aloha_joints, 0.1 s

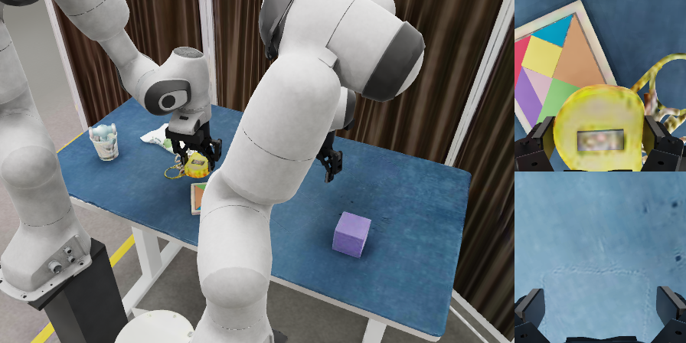R joints -59 19 61 -139 -31 145 0, 482 -207 96, 0 0 -100, -31 -95 0, 85. L joints -28 -2 4 -157 1 155 97, 360 90 88, 0 0 -100, -23 97 0, 64. Camera -407 -507 856, 68 36 -64, 48 -88 1
[-0.481, -0.033, 0.066, -2.745, 0.009, 2.712, 1.701, 0.75, -1.023, 0.338, 1.066, -2.430, -0.532, 2.533, 0.001, 1.00]

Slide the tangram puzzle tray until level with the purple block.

[-0.521, -0.016, 0.019, -2.694, 0.004, 2.677, 1.619, 0.28, -1.102, 0.326, 1.083, -2.410, -0.498, 2.508, -0.079, 1.00]
